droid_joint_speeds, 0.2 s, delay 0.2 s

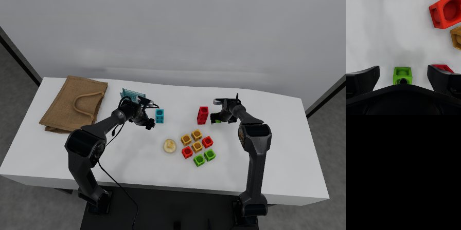R joints 2 132 -89 3 44 -2, 455 -240 74, 12 3 -99, -13 99 1, 87. L joints -21 104 -66 2 42 -1, 359 164 175, 24 -9 -97, 36 93 0, 66. Camera -121 2 1101, 50 2 -86, 7 -100 2

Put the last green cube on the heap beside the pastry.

[0.00, 0.11, -0.17, -0.01, 0.05, 0.01, 0.12, 0.00, 0.00, 0.00, 0.00, 0.00, 0.00, 0.33]
